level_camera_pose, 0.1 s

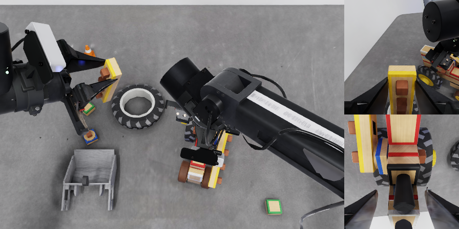R 86 553 335, 13 87 48, -96 0 26, 57. L -103 390 311, 73 41 54, 43 34 -84, 31. Camera 716, 1 86 51, 100 -1 0
R522638334513587548404500526057 L474597328573541554543534416031

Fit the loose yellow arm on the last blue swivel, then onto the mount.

R522640335513586548403500526058 L474597328573541554543534416000
